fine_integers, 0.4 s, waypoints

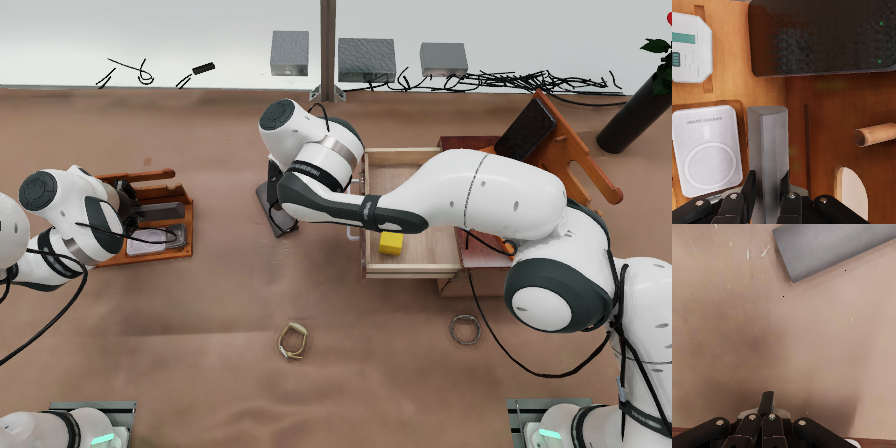R 491 -6 142, 1 -26 -97, 100 2 0, 0. L 512 469 101, 39 0 -92, 92 9 39, 23. Camera 14 7 1021, 45 -3 -89, -1 -100 2
49141,-619,14190,20536,21034,-2737,0,51197,46858,10128,19032,20792,3824,2328

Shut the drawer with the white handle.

49141,-619,14189,20536,21034,-2738,43,51294,47778,9051,18762,21547,4143,4
